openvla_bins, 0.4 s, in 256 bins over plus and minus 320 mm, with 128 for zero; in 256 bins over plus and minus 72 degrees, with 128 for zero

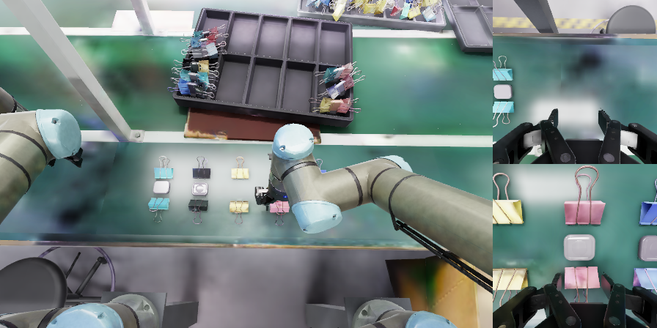R 94 119 781, 2 51 86, 100 0 -3, 65. L -460 -6 705, 1 43 90, -100 -1 1, 65. Camera 777, 0 -43 -90

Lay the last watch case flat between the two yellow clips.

128 126 124 128 128 128 189 128 128 128 128 128 128 191
